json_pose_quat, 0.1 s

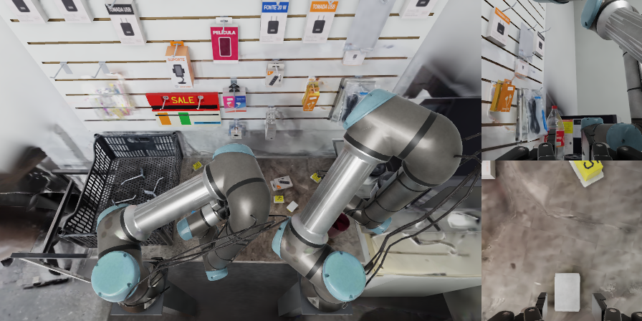R 356 -431 60, 0 1 -100, 24 -97 -1, 52. L 302 -94 347, 40 -86 31, -91 -42 0, 33. Camera -128 -32 1162, 55 0 -83, 0 -100 0
{"right": {"position": [0.356, -0.431, 0.060], "rotation": [0.003, -0.993, -0.119, 0.001], "gripper": 0.052}, "left": {"position": [0.302, -0.094, 0.347], "rotation": [0.436, 0.494, -0.318, 0.681], "gripper": 0.033}}

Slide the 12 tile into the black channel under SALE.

{"right": {"position": [0.355, -0.429, 0.042], "rotation": [0.003, -0.993, -0.119, 0.002], "gripper": 0.053}, "left": {"gripper": 0.032}}
